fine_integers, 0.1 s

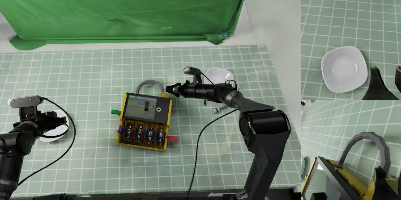R 438 -87 61, 35 77 -53, 33 -63 -70, 27. L 264 326 197, 64 8 -77, 12 -99 0, 26. Camera -1 -1 860, 44 0 -90, 0 -100 0
43766,-8679,6114,-21848,-1833,-5964,2706,26409,32588,19700,-29116,-1839,-10583,2633

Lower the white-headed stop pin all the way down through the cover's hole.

44112,-9214,6124,-21934,-1654,-6077,2718,26412,32575,19699,-29127,-1816,-10585,2744
